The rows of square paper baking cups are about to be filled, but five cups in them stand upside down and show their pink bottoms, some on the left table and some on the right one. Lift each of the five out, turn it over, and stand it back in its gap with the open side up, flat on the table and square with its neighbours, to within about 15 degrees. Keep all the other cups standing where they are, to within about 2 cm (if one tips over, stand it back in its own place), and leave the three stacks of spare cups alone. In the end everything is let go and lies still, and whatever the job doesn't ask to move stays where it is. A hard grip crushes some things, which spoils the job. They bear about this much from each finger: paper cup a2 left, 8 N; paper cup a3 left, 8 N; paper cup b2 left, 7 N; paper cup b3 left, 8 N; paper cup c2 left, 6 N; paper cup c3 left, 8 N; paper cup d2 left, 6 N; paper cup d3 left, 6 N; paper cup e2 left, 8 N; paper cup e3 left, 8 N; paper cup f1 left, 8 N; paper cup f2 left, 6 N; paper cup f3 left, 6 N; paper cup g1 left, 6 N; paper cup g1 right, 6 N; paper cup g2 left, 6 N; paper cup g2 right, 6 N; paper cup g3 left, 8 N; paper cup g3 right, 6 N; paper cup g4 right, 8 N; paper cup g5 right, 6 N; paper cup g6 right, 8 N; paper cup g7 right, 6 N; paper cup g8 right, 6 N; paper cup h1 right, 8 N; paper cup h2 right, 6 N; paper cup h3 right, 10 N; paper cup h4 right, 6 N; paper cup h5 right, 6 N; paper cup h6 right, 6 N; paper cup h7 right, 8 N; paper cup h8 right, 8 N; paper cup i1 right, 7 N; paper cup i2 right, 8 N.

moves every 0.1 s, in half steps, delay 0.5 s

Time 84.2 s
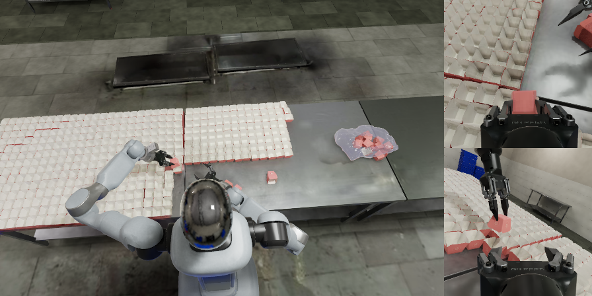C558 R463821413433525570559463571078e587802306 L428824426549582530539509409042e358743323

L547492483499484488500
L557486488497472482500
L548494479497482488500
L544494479499484490500
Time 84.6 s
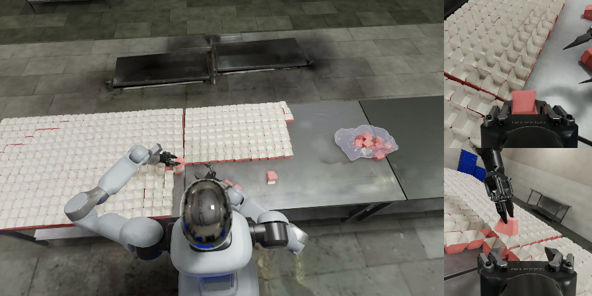C558 R463821413433525570559463571078e587802306 L439821424552576538556503417042e357745320

L543494481499478486500e495496488
L548498471497482486500e495492492
L532496474500492494500
L526494478
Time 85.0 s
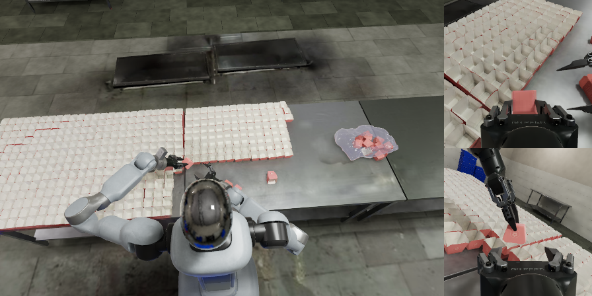C558 R463821413433525570559463571078e587802306 L449820421554572544567496426042e357748316

L519498479
L517498485
L513498489e497486508
L511498489e497484510
